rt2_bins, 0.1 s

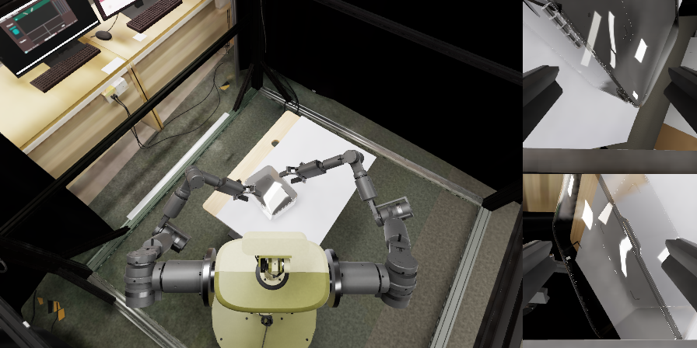R 505 -91 123, 1 75 -66, 0 -66 -75, 78. L 407 58 118, -5 -75 -66, -3 -66 75, 78. Camera -118 39 1387, 46 -1 -89, 1 -100 1

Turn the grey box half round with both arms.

0 124 125 126 128 127 128 0 132 131 126 128 128 128 0
